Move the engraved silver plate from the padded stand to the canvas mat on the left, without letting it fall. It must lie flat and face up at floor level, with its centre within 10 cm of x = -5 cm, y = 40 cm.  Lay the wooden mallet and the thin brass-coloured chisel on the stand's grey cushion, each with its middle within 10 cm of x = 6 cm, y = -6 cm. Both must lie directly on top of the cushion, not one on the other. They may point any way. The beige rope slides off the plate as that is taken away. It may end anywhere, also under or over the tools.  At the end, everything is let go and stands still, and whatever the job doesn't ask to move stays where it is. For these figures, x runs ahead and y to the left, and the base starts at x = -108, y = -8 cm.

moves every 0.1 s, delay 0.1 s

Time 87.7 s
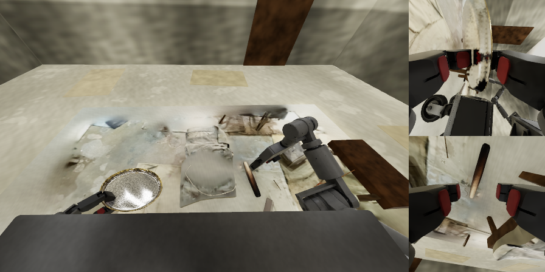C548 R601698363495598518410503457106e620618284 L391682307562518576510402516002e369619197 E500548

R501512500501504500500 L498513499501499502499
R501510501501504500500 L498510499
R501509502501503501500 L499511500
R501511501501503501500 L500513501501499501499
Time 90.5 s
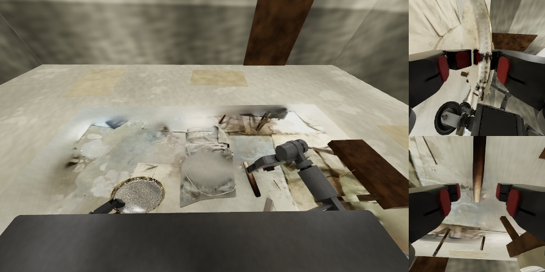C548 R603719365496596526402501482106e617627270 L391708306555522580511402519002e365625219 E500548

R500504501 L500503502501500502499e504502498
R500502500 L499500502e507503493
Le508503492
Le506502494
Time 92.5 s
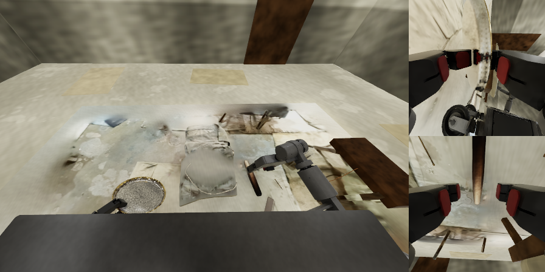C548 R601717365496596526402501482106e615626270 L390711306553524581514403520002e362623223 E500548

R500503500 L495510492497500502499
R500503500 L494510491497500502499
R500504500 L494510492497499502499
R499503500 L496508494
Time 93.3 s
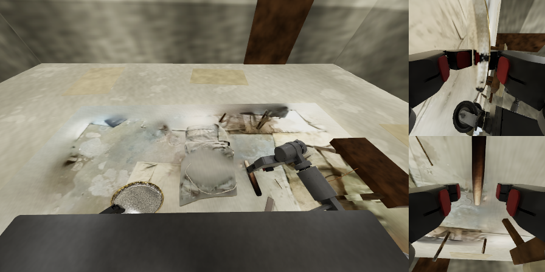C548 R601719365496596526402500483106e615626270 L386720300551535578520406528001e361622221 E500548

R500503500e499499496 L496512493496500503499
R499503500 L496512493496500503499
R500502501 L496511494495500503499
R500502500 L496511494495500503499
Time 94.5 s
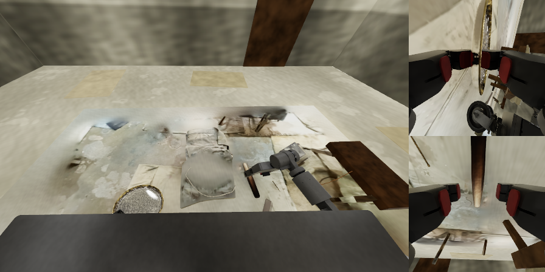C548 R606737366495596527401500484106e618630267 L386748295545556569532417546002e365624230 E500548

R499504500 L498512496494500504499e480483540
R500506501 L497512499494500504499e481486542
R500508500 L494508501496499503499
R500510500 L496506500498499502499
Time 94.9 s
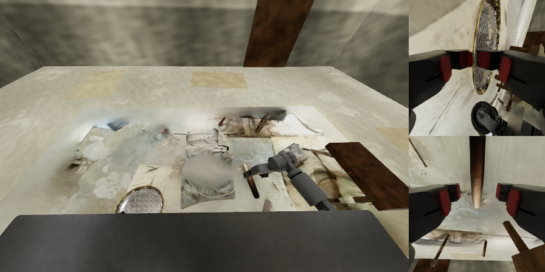C547 R601741365495596527401499485106e611629266 L380754296544564563537423552002e355621243 E500548

R499511500 L496504495499500501514
R499511500 L494503493500500500505
R499510501 L494502491499499500506
R499510501 L495502489499500500506
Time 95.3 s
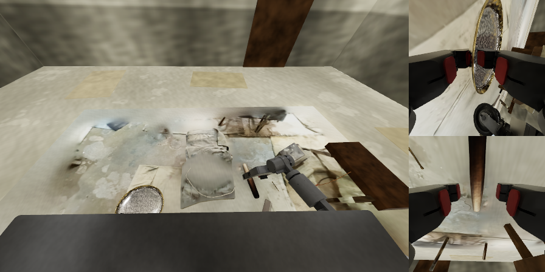C547 R601746364495596527401499485106e610629267 L378754295542564564537423552003e355621241 E500548

R499508501 L494501490500500500512e504503482
R500506500 L494501488500500500512
R500506500 L493500489500500500520
R499506500 L493500488499500500517
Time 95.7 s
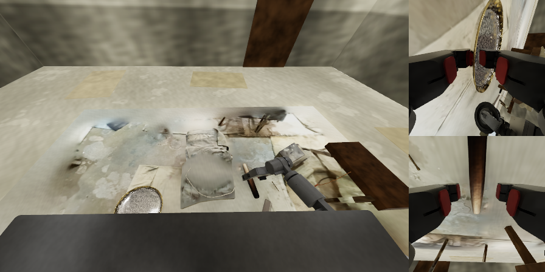C547 R601750364495596527401499485106e610629267 L374755291542564564538423552028e356622235 E500548

R499506500 L493499489499500500511
R500506500 L493497489500500500512
R500506501 L494495489500500500518
R499506501 L494495488500500499523
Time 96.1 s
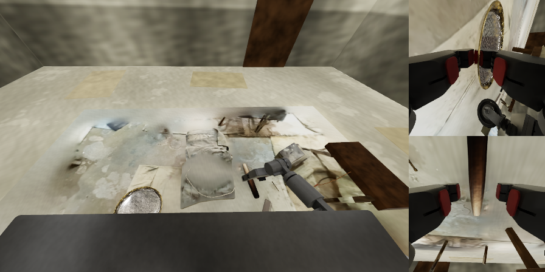C547 R601752364496596527401499485106e609629268 L372754286543565563538424553053e356622229 E500548

R499504500 L493494490500500500515
R500504500 L494493489500500500527e493495501
R500504501 L493493490e491494506
R500503500 L493493489499500500527
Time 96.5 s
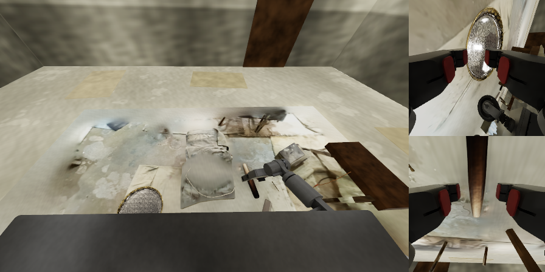C547 R601755364496596527401500485106e609628268 L370751282543564563537423552062e354621228 E500548

R499503500 L493491492500500500528
R499503500 L494490493500500501505
R500502500 L496493493e494494508
R500502501 L495493495500500500520e497496496
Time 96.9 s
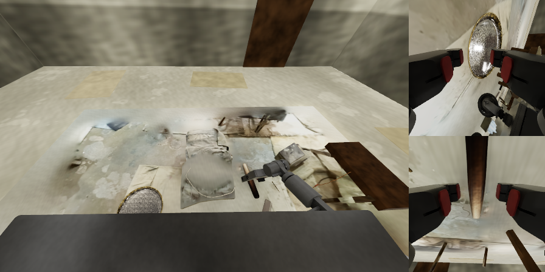C547 R601756364495596527401500485106e608628269 L367747278542565564537424553080e351619230 E500548

R500503501 L495494491500501500526e498497493
R500502500 L495495490500501500505
R499501500 L495495491
R499502500 L496495492
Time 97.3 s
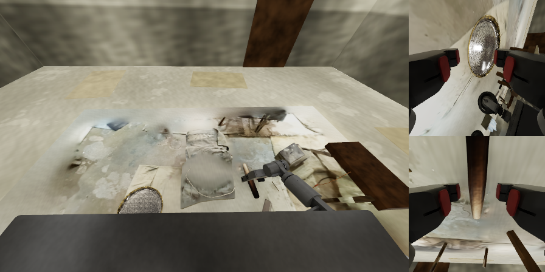C547 R601757365496596527401500485106e608628269 L365745276543564563538423552106e350617229 E500548

L497497495e496497502
R500500501 L497496496
R500500501 L497495496
R500501500 L498495497
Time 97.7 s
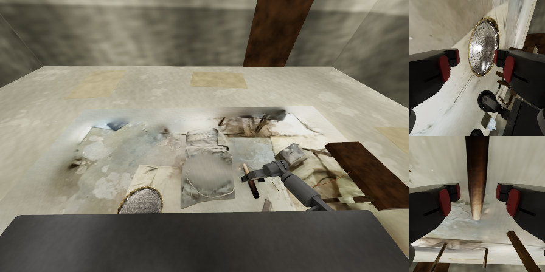C547 R601757365496596527401500485106e608628269 L363743273542564564537424553106e349616229 E500548

L498496496
L498496497
R500500500 L498497497
R500501500 L499497497
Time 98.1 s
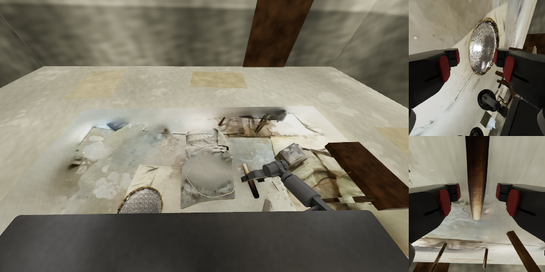C547 R601758365496596527401500485106e608628269 L362741273542564564537423553106e347615229 E500548

L499497497
L498497497
R500501501 L498497497
L499497497
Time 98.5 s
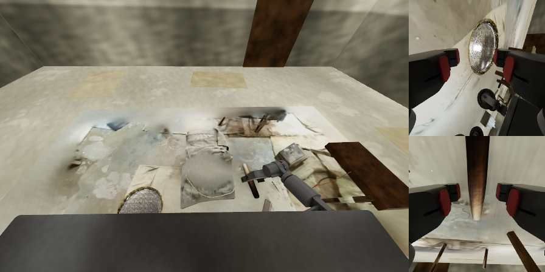C547 R601758365496596527401500485106e608628269 L362740272542564564537423553106e346614230 E500548

L499497497
R500500500 L498497497
R500501500 L498497497
L499497497
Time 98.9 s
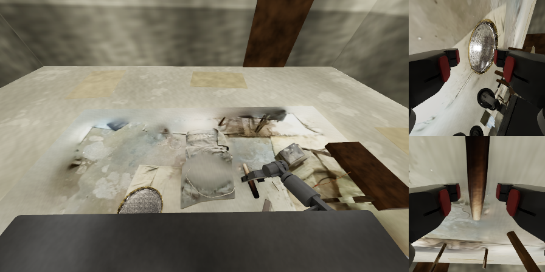C547 R601758365496596527401500485106e608628270 L361738271542564564537423553106e345614230 E500548

L499497498
hold
hold
hold
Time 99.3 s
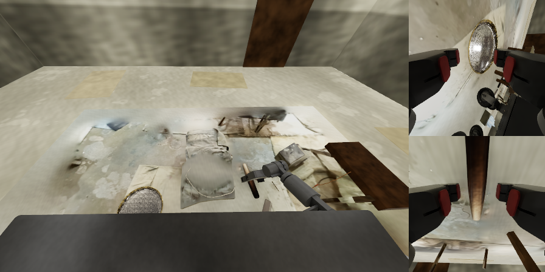C547 R601759365496596527401500485106e608628270 L361737270542564564537424553106e345613231 E500548

hold
R500501499500500500463
R500501500500500500463
R500501500500500500478
R500501499500501500480
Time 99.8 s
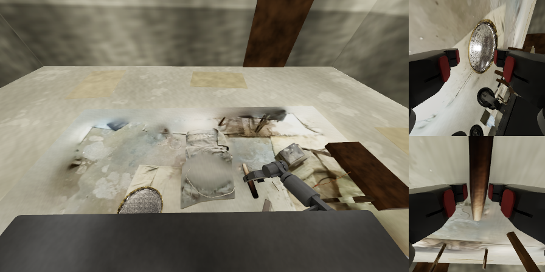C547 R601759365495596527401499485054e608628270 L361737270543564564537424553106e345613231 E500548

R500500500500500500482
R500500500500500500491
R500500501500500500506
R500500500500500500509
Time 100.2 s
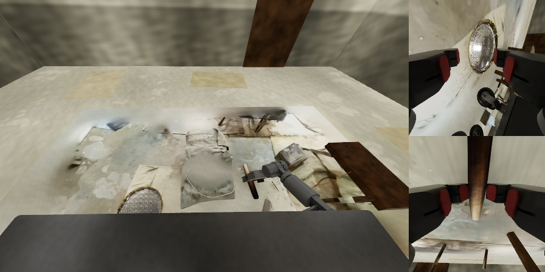C547 R601759364496596527401500485022e608628270 L361737270543564564537424553106e345613231 E500548

R500500500500500500513
R500500500500500500510
R500500500500500500510
R500500500500500500511
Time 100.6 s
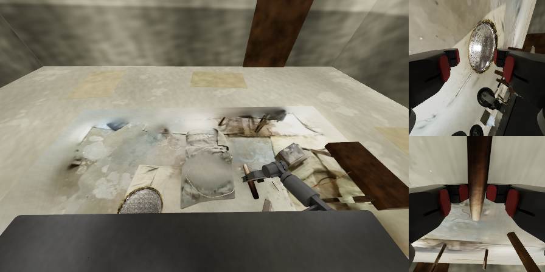C547 R601759365496596527401500485024e608628270 L361737270543564564537424553106e345613231 E500548

R500499500500500500488
R500499500500500500488
R500498500500500500488
R500496500
R500497500
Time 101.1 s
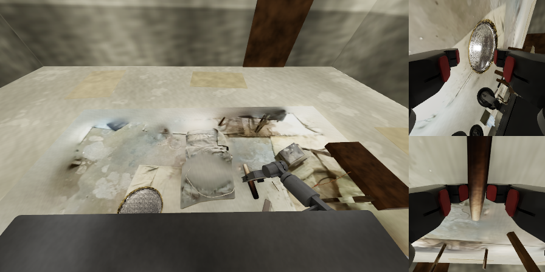C547 R600758365495596527401499485024e608628270 L361737270543564564537424553106e345613231 E500548

hold
hold
hold
R500494499
R499488499
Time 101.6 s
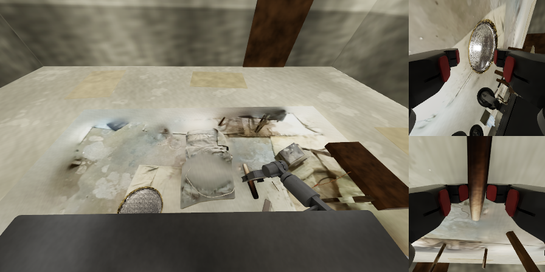C547 R600757364495596527401499485024e608628269 L361737270543564564537424553106e345613231 E500548

R499486499
R499486499
R499486499
R498485499
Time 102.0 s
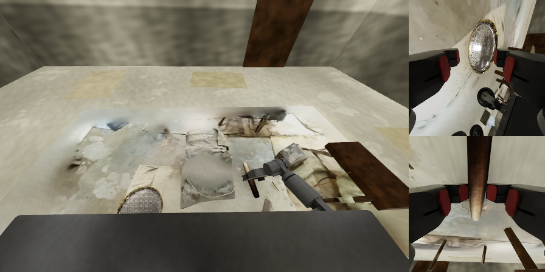C547 R599751365495596528401500484024e609629267 L361737270543564564537424553106e345613231 E500548

R498486499
R499487499
R499487499
R499486498
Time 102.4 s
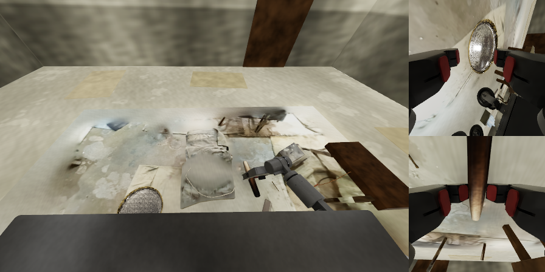C547 R598745365495596528401500484024e609629266 L361737270543564564537424553106e345613231 E500548

R499486499
R499486499
R499486499
R499486499
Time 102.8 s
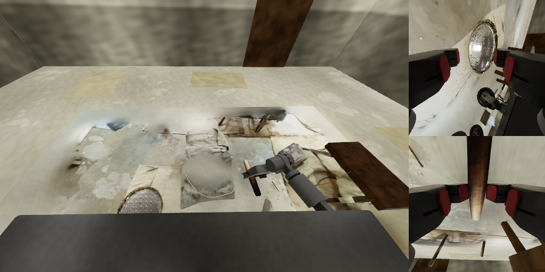C547 R598739364495596528401500484024e610629265 L361737270543564564537424553106e345613231 E500548

R499486499
R498486499
R498487499
R499486499
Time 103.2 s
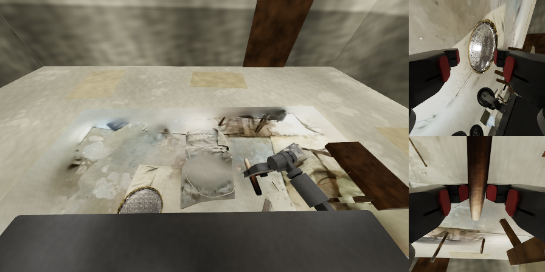C547 R597733364495596528401500484024e610630265 L361737270543564564537424553106e345613231 E500548

R499486499
R499486500e495501500
R498486499e494501500
R499486498
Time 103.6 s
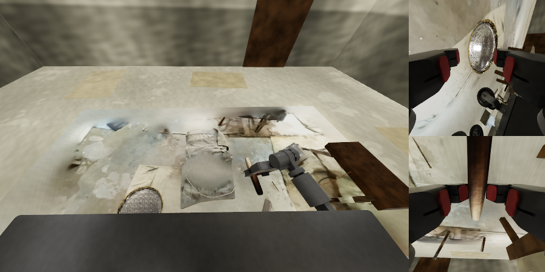C547 R598728362496596527401500486024e610630265 L361737270543564564537424553106e345613231 E500548

R498485500
R498486500
R499487499
R499486499
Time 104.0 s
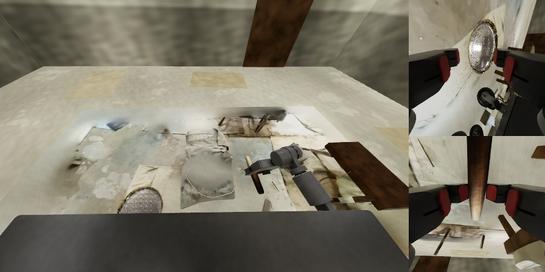C547 R597722362496596527401500485024e609630266 L361737270543564564537424553106e345613231 E500548

R498486499
R498486499
R498486499
R498485500
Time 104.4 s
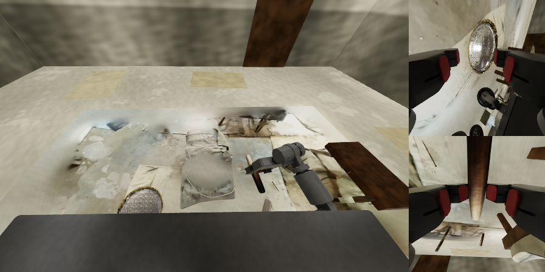C547 R596716362496596527401500485024e609629267 L361737270543564564537424553106e345613231 E500548

R498485499
R499487499
R498487499
R498486499
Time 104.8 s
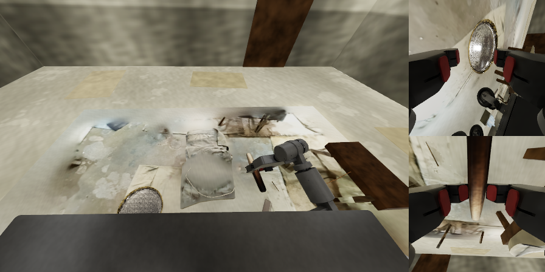C547 R595711362496596527401500485024e609628269 L361737270543564564537424553106e345613231 E500548

R498485500
R498485500
R498486499
R498486499
